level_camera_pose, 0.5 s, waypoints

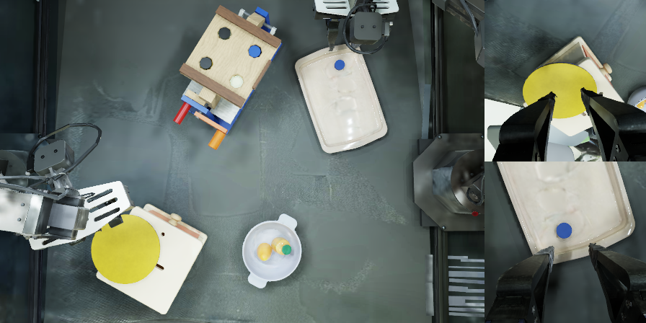R 208 799 288, -1 87 -49, -100 -1 0, 37. L -230 673 -63, 3 99 -11, 91 2 42, 26. Camera 856, 0 100 6, 100 0 0
R552700322499587451400499500037 L443668234503599489591502542026

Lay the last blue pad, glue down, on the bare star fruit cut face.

R553701322500587451400500499037 L436674237470577443548563560026
